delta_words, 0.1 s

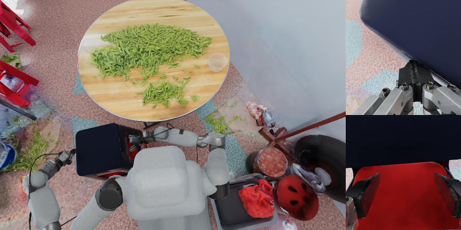R -361 1298 274, -90 40 -14, -15 0 99, 70. L -630 1198 227, 22 71 66, 78 28 -56, 0. Camera 1935, -1 93 36, 100 1 0

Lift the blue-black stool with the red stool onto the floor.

R right 9 down 8 away 1 ccw 1 tipright 1 close 1 L right 12 down 2 near 3 tipnear 1 tipright 1
